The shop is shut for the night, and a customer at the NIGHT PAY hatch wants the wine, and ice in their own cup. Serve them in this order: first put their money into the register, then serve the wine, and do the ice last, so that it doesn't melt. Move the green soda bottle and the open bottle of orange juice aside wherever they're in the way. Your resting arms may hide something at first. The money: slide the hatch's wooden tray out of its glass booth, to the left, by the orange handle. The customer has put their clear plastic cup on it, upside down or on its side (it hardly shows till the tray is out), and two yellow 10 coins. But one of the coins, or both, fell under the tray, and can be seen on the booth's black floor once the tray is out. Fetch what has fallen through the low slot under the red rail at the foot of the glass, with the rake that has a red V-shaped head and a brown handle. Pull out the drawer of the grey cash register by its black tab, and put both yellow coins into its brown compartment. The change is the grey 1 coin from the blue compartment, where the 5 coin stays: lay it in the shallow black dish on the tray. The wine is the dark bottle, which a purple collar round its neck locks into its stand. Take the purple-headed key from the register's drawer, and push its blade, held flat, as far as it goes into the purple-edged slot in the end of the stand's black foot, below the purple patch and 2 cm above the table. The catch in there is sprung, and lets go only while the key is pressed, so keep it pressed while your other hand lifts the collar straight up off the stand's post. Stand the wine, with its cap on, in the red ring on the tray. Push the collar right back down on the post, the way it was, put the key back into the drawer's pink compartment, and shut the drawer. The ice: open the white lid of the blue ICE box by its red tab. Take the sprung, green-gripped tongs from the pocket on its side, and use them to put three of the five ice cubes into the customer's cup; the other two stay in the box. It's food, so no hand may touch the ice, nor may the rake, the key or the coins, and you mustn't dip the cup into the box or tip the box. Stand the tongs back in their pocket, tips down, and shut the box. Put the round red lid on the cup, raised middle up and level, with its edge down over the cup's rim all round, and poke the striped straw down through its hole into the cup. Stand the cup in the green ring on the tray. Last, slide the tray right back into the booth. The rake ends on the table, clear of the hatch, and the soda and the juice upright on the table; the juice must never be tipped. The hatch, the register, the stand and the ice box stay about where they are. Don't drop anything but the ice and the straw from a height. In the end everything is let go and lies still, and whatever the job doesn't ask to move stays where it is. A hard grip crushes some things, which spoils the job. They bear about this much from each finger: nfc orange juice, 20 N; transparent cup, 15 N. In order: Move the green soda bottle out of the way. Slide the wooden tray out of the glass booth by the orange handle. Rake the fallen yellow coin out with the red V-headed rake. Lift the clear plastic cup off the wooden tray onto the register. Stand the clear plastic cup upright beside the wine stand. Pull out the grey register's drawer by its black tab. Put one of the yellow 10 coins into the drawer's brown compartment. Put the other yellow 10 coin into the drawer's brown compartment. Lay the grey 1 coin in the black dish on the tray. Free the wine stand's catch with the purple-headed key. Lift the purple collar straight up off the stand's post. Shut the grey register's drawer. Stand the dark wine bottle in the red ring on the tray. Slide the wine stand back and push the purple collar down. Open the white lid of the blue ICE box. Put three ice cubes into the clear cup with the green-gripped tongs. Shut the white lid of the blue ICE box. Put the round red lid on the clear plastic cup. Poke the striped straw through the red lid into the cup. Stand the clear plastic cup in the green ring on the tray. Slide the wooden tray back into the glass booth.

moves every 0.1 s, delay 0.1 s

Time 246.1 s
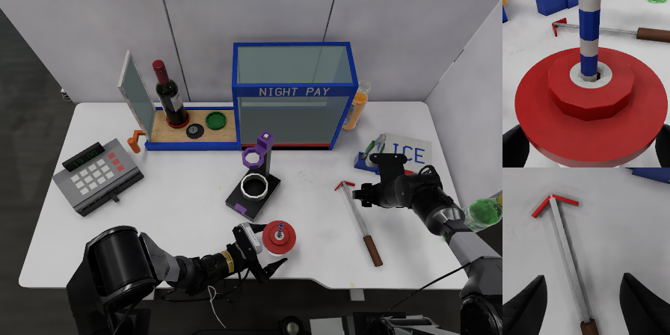C562 R579692325500594534600501498052 L519704299580543542547499411089

L506502505
L502501503
L501500503
L501500502
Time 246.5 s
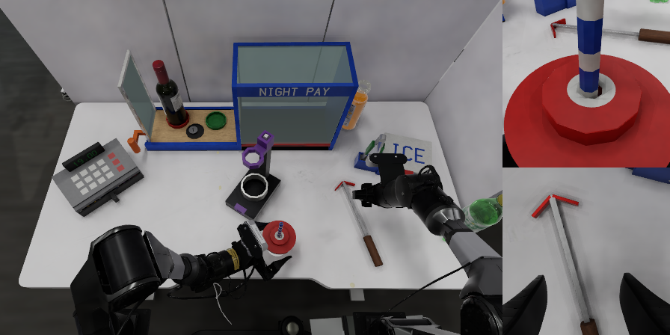C562 R579692325500594534600501498052 L521705300580544541547499411089

L501500502
L501499502
hold
L500500501500500500495
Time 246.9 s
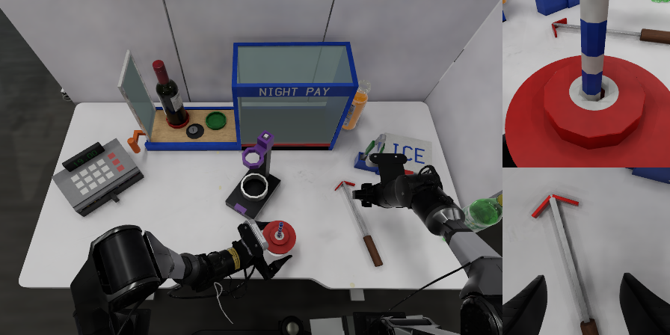C562 R579692325500594534600501498052 L521705301579544542547499412089

L500499500500500500495
L501499500500500500495
L501499500500500500495
L500499500500500500495
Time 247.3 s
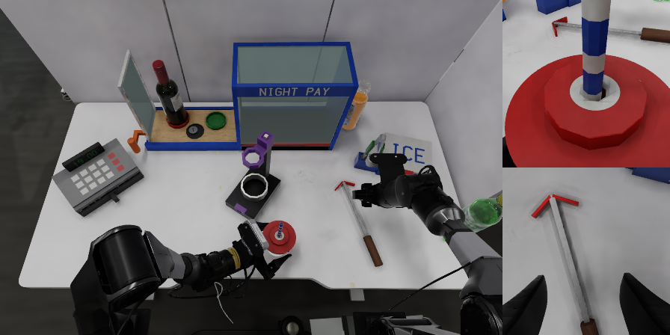C562 R579692325500594534600501498052 L521705301579544542547499412083

L500499500500500500495
L500499500500500500495
L500499500500500500495
L500499500500500500495
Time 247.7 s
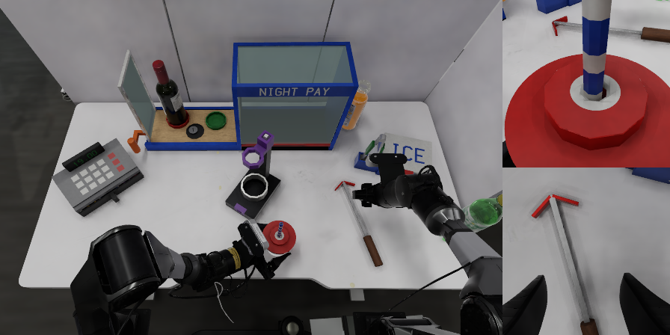C562 R579692325500594534600501498052 L521705301579545542547499412076

L500498500500500499495
L500498500500500499495
L501498500501500500495
L501499500501500500495
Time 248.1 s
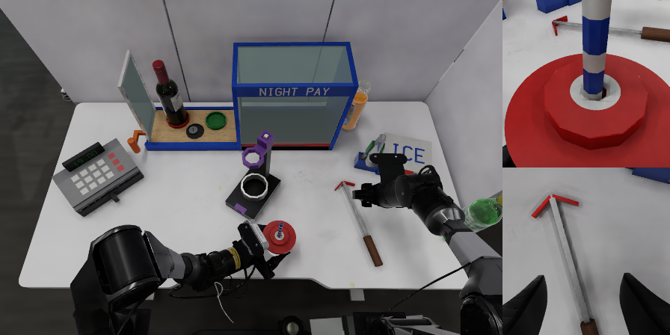C562 R579692325500594534600501498052 L521705301579545542547499412069

hold
hold
hold
L500487500
L500474500
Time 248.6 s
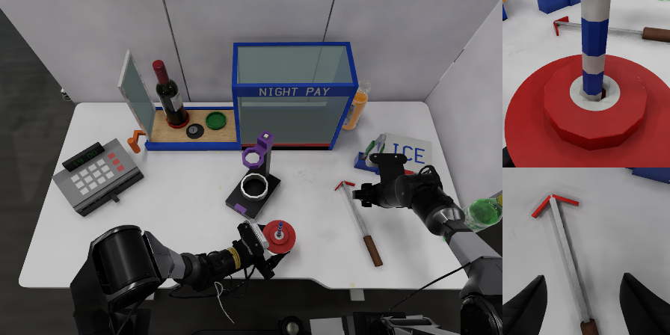C562 R579692325500594534600501498052 L521705301579545542548499412067

L493463502500499500500
L485459505500497500500
L460472514500491500500
L438487521499486501500
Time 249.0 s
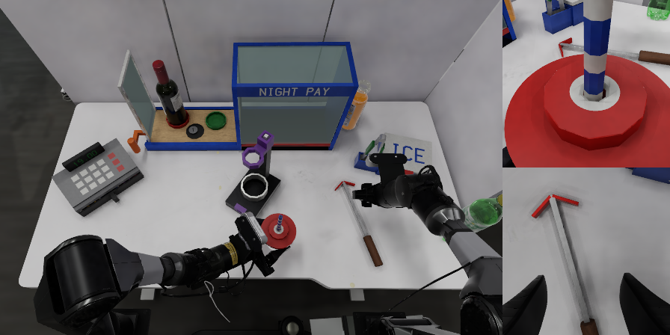C562 R579692325500594534600501498052 L518692302579543544549499413067

L425498527498483502500
L423499530499482501500
L431497538499482500500
L437496545500483500500
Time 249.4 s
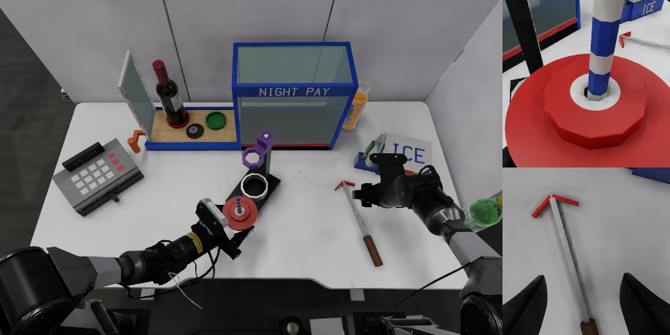C562 R579692325500594534600501498052 L494690313567545559566500425067

L450495557500484499500
L460495564500485500500
L474495572500487499500
L481497576499487500500
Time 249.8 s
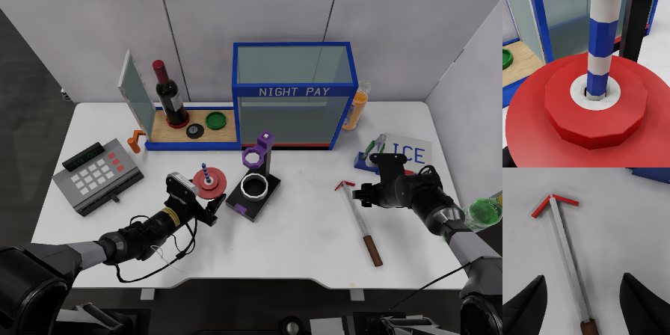C562 R579692325500594534600501498052 L478687333554544572580500440067

L488499578498488500500
L491499579498488500500
L493500580499488500500
L493500580499488499500
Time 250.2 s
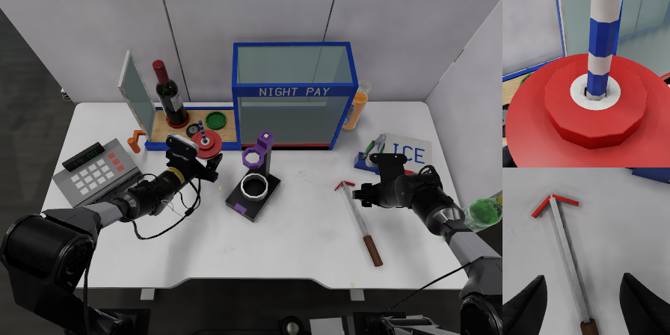C562 R579692325500594534600501498052 L475686360544544579587500451067

L492501578499488499500
L492501576498489499500
L497506565498491500500
L501511556499494500500
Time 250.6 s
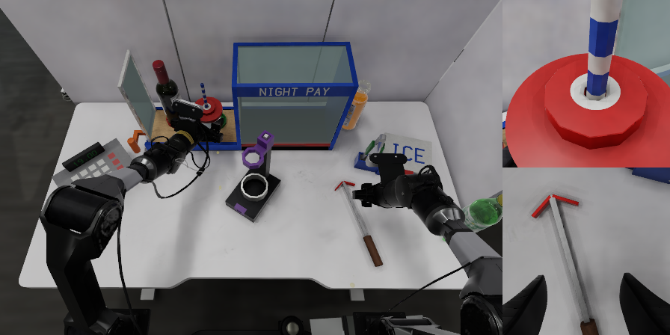C562 R579692325500594534600501498052 L474686387534544583593499463067

L503519536499497501500
L502523521
L500517509
L499508505
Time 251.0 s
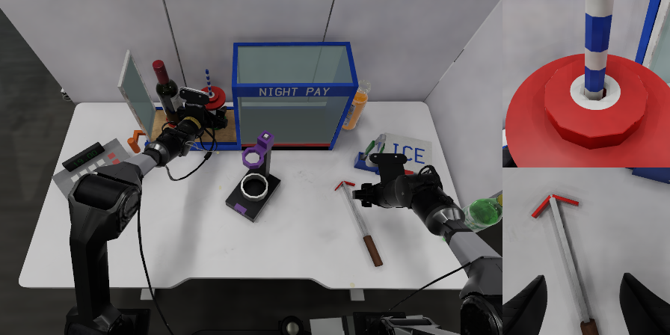C562 R579692325500594534600501498052 L475692398530545584594499466067

L499500504
L499497504
L499497503
L499498502
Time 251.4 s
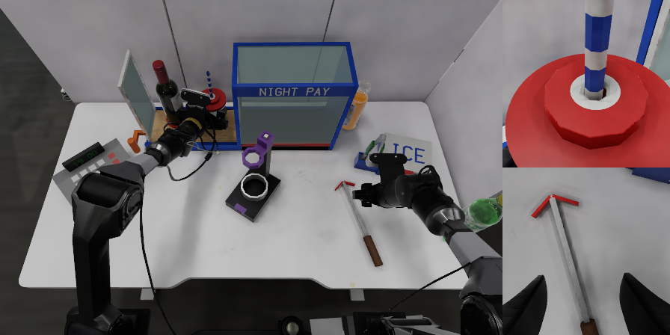C562 R579692325500594534600501498052 L475693399530546584594499466067

L500499502
hold
hold
hold
hold
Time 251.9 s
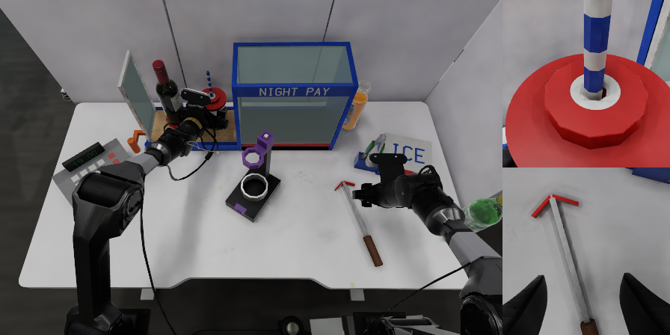C562 R579692325500594534600501498052 L475693399530545584594500466067

L499499501
L499499502
L499500502
hold
L501504500
L501507500
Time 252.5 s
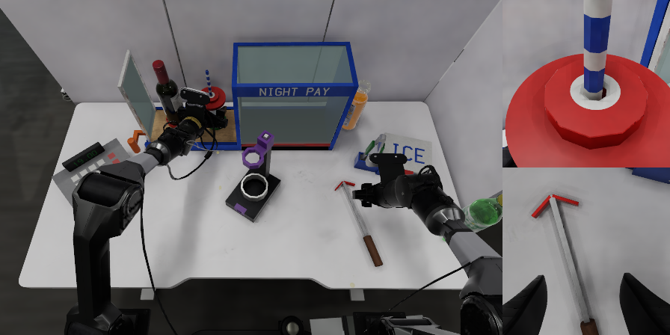C562 R579692325500594534600501498052 L474693400530545584594500467067

L501509500
L501510500
L500507500
L500504499
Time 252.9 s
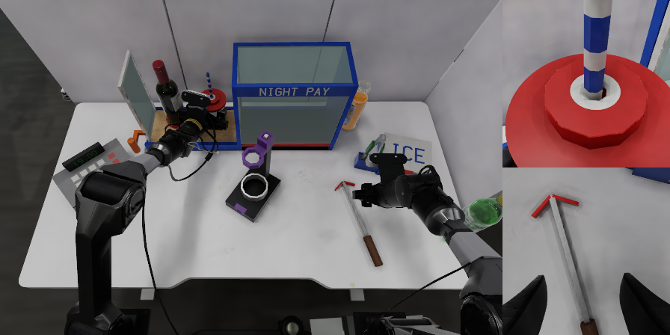C562 R579692325500594534600501498052 L475696400530545584594500466067

hold
hold
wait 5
L500503499
L500504499
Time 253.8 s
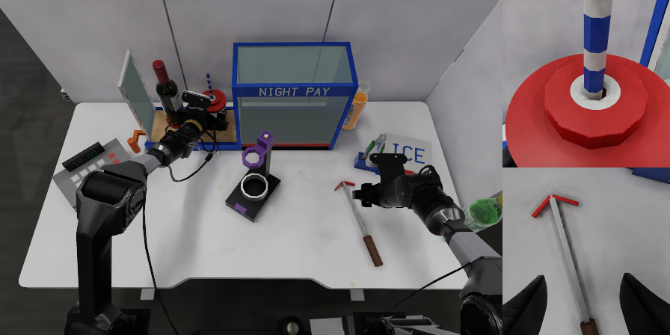C562 R579692325500594534600501498052 L475696400530545584594500466067

L500503500500500499517
L500503500500500500517
L500503500499500500509
L500505499
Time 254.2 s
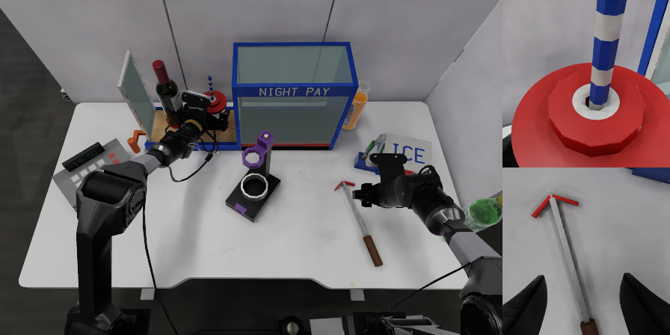C562 R579692325500594534600501498052 L475696400531543585594499466082

L500505499
L500505499
L496504488
L492503476
L489500467
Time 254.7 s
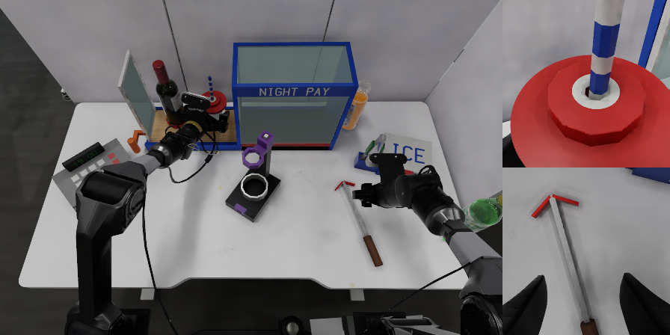C562 R579692325500594534600501498052 L474698398530545584594499466083

L488493465
L477485464502497499500
L466481463502495500500
L452476465501492500500
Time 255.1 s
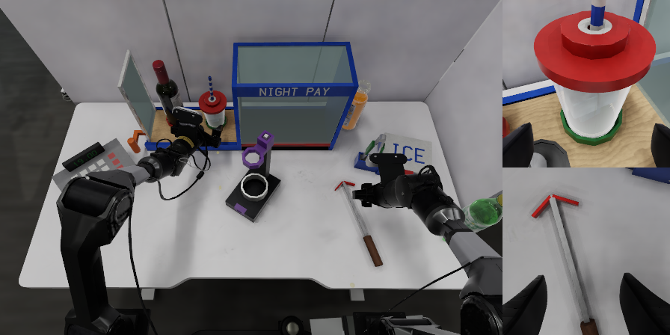C562 R579692325500594534600501498052 L468697385529547583595499467083

L443473467500489500500
L438472468500488500500
L436473467499488500500
L435480465498487500495
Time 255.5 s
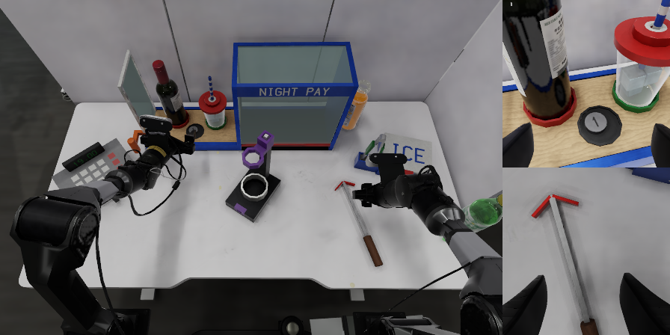C562 R579692325500594534600501498052 L449688375519547586598499479083

L436486464497488501495
L441501466497489501495
L446515469497490500495
L460523476498493500495
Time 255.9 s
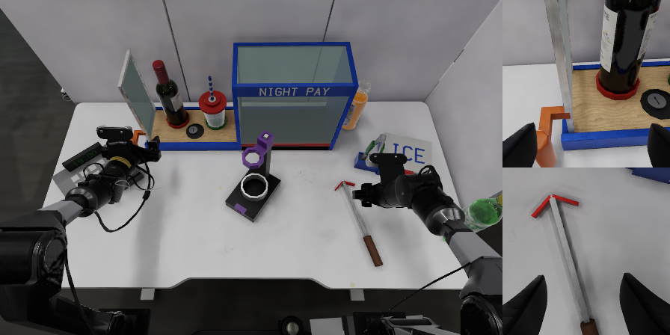C562 R579692325500594534600501498052 L427685364505549587600499494077

L472522483500495500495
L486513491501497500495
L495508496500499500495
L499503498500500501495
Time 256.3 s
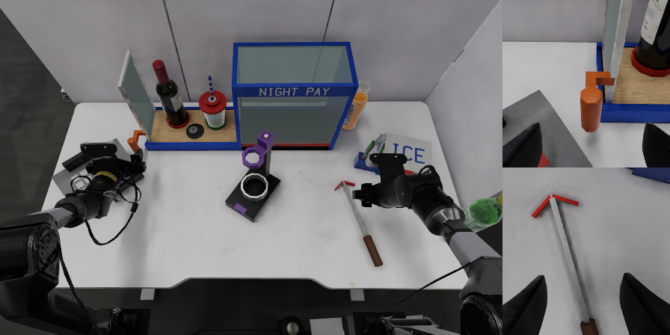C562 R579692325500594534600501498052 L417691359500550586600499501070

L500502499500500501495
L501502499500500500495
L501502499500500500495
L501502499500500500495
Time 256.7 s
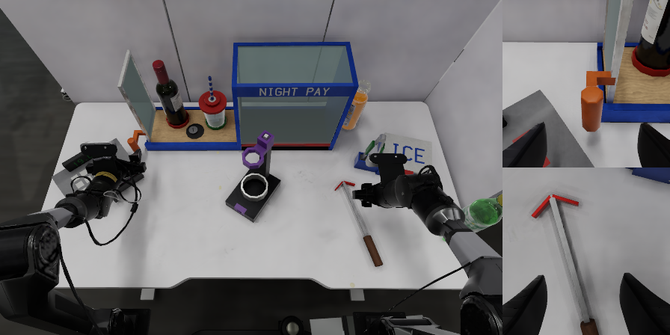C562 R579692325500594534600501498052 L417691359500550587600499501063

L501502499500500500495
L500501499500500500495
L500500500500500500495
L500500500500500500495
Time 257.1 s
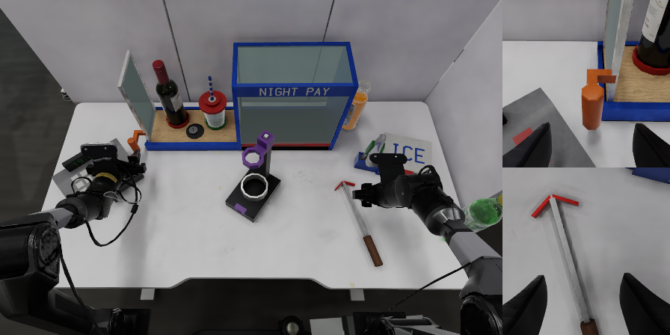C562 R579692325500594534600501498052 L417691358500550587600499501056

L500500500500501500495
L500500500500500500495
L501500500500501500495
L501500500500501500495
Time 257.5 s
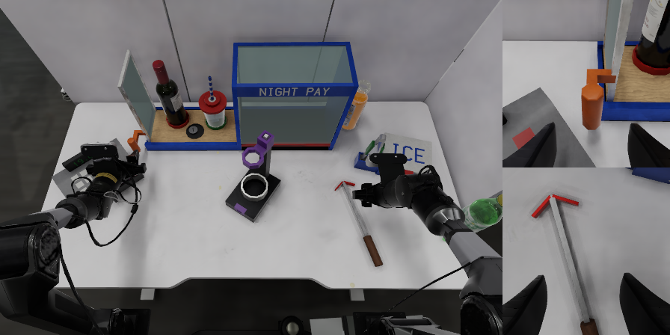C562 R579692325500594534600501498052 L417691358500550587600499501049

hold
hold
hold
hold
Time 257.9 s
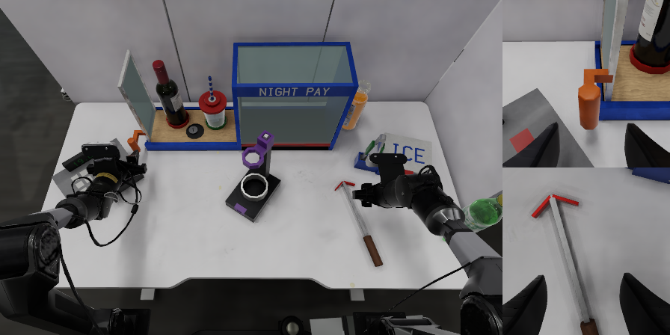C562 R579692325500594534600501498052 L418691358501550587600499500046

hold
L498505509
L498510518
L498511527
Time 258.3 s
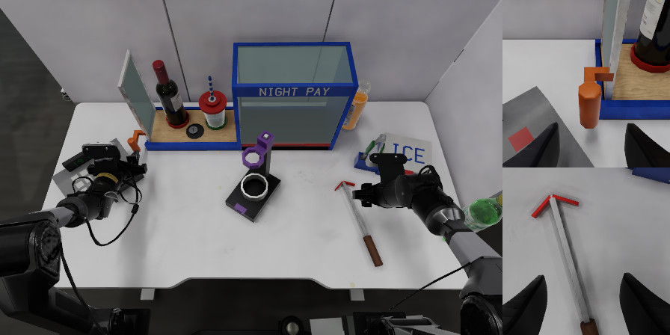C562 R579692325500594534600501498052 L418693359501551586600499500046

L499510531
L499507528
L500506523
L501502515
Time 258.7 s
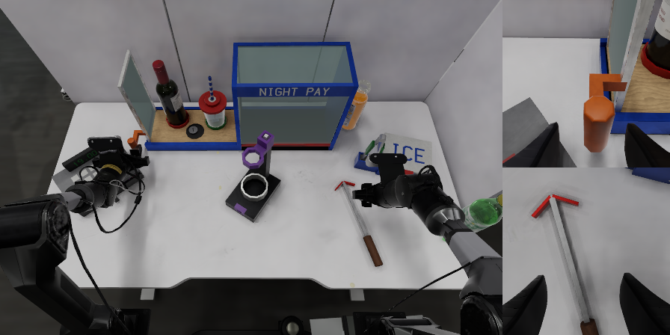C562 R579692325500594534600501498052 L416698367500551586600498501046

L502499509
L502496506
L502495505
L502495504
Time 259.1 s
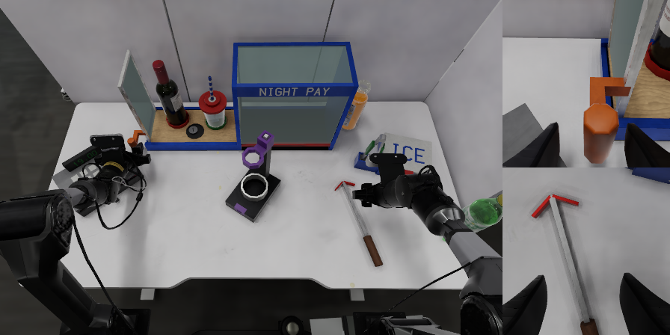C562 R579692325500594534600501498052 L416699369500552586600498501046

L502495504
L501496503501499501495
L500497502501499501495
L500498501501500501492
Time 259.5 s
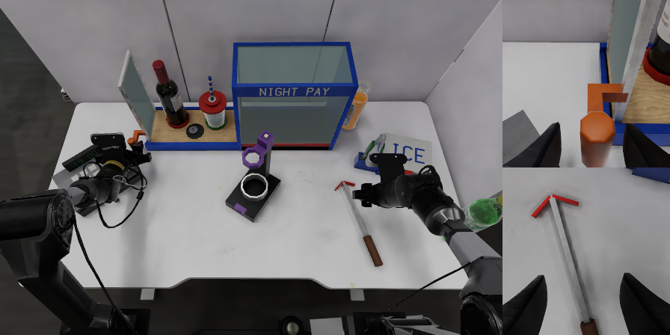C562 R579692325500594534600501498052 L417699370500551586600499501042

L500499500500500500492
L500499500500500500492
L500499500500500500492
L500499500500500500492
